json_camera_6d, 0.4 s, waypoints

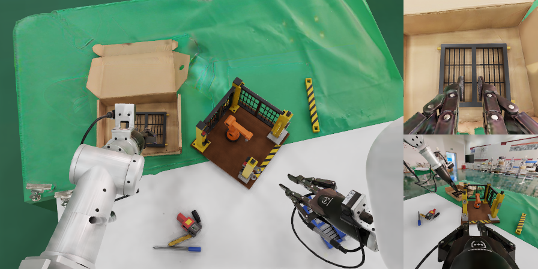R 226 127 888, -60 -34 73, 68 -70 24, 28. L -176 -6 998, 0 -18 98, 100 2 0, 21. Camera 988, 0 -33 -94
{"right": {"position": [0.226, 0.127, 0.888], "rotation": [-0.426, -0.634, -0.646, 0.677, -0.697, 0.238], "gripper": 0.028}, "left": {"position": [-0.176, -0.006, 0.998], "rotation": [0.021, -0.983, -0.183, 1.000, 0.021, 0.000], "gripper": 0.021}}

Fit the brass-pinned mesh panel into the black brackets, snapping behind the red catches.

{"right": {"position": [0.226, 0.127, 0.888], "rotation": [-0.424, -0.628, -0.652, 0.670, -0.702, 0.241], "gripper": 0.028}, "left": {"position": [-0.172, -0.006, 1.001], "rotation": [0.022, -0.983, -0.181, 1.000, 0.020, 0.014], "gripper": 0.021}}
